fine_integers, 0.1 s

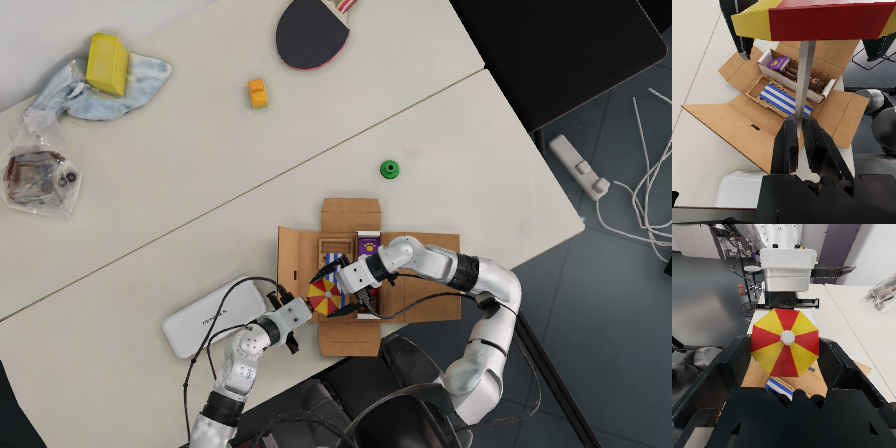R 259 -3 180, 2 95 -32, 100 -3 -1, 63. L 258 31 120, 3 -75 -66, -100 -5 1, 8. Camera 223 -8 1354, 12 -7 -99, -50 -87 0
25887,-327,17977,-14725,-14181,-10457,6289,25848,3064,12019,17704,-16778,7862,759

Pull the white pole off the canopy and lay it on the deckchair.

25852,-613,18544,-14715,-14161,-10450,5244,25840,3296,11601,17706,-16766,7865,0
